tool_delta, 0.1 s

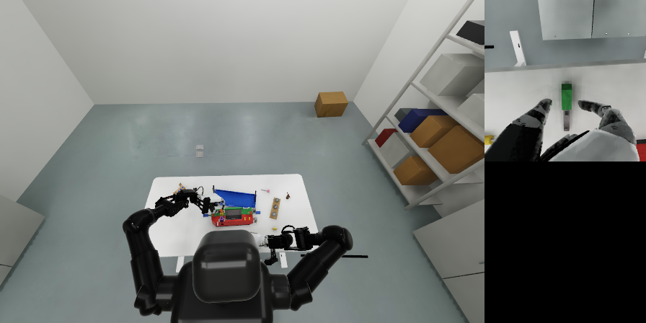R 74 1100 282, 0 99 10, -100 0 3, 29, tips 0 123 193, 0 172 211, -15 121 160, -37 126 155, -59 132 151. L -105 1009 452, 48 77 -42, 66 0 75, 14, tips 6 110 200, 7 160 212, 18 115 159, 40 119 155, 62 123 151. Camera 1141, 1 77 63, 100 -2 0

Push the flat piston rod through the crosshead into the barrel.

R497502498500499499506t500501500 L500500500500500500486t500500500i500500500
